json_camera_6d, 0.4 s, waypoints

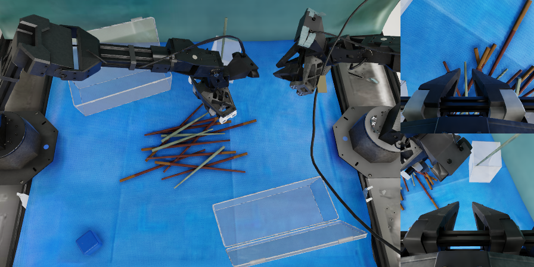R 197 -161 775, -65 2 76, 32 -90 30, 18. L 29 -67 867, 0 40 92, 56 76 -33, 18. Camera 798, 1 -42 -91
{"right": {"position": [0.197, -0.161, 0.775], "rotation": [-0.689, -0.433, -0.581, 0.316, -0.901, 0.298], "gripper": 0.018}, "left": {"position": [0.029, -0.067, 0.867], "rotation": [0.830, -0.513, 0.220, 0.558, 0.761, -0.332], "gripper": 0.018}}

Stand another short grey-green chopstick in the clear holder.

{"right": {"position": [0.212, -0.128, 0.788], "rotation": [-0.811, -0.391, -0.435, 0.213, -0.890, 0.404], "gripper": 0.018}, "left": {"position": [0.032, -0.073, 0.854], "rotation": [0.829, -0.522, 0.201, 0.559, 0.758, -0.336], "gripper": 0.018}}
